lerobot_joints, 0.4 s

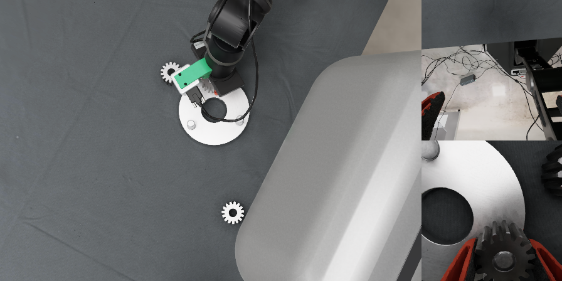R joints 8 135 -52 -39 -77 31, 319 -176 23, 11 17 -98, 83 -56 0, 42. L joints -28 129 -19 -2 89 -101, 131 236 180, -29 1 -96, -13 -99 3, 97. Camera 211 56 924, 7 -14 -99, -90 -44 0
{"right_j1.pos": 8.4, "right_j2.pos": 135.2, "right_j3.pos": -51.6, "right_j4.pos": -39.1, "right_j5.pos": -76.8, "right_j6.pos": 31.1, "right_grip.pos": 43, "left_j1.pos": -28.2, "left_j2.pos": 129.4, "left_j3.pos": -19.5, "left_j4.pos": -2.2, "left_j5.pos": 89.0, "left_j6.pos": -101.2, "left_grip.pos": 100}

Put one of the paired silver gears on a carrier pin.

{"right_j1.pos": 8.4, "right_j2.pos": 135.3, "right_j3.pos": -51.6, "right_j4.pos": -39.1, "right_j5.pos": -76.8, "right_j6.pos": 30.8, "right_grip.pos": 55, "left_j1.pos": -28.2, "left_j2.pos": 129.4, "left_j3.pos": -19.5, "left_j4.pos": -2.2, "left_j5.pos": 89.0, "left_j6.pos": -101.2, "left_grip.pos": 100}
